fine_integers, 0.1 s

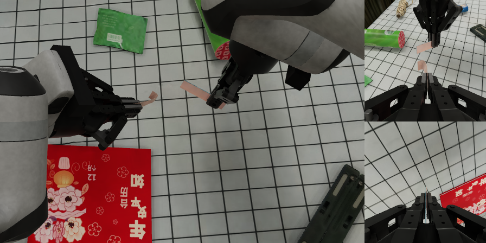R 485 -70 115, -14 42 -90, -89 35 30, 2. L 454 71 165, 28 -71 -65, -94 -33 -4, 2. Camera 96 24 871, 42 -4 -91, -10 -100 0
48481,-7037,11478,-15999,24837,6583,244,45364,7112,16492,20290,-14647,9721,214

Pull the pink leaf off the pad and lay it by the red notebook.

48287,-7732,11028,-16341,24753,6713,33,45269,7508,16588,20402,-14545,9465,0
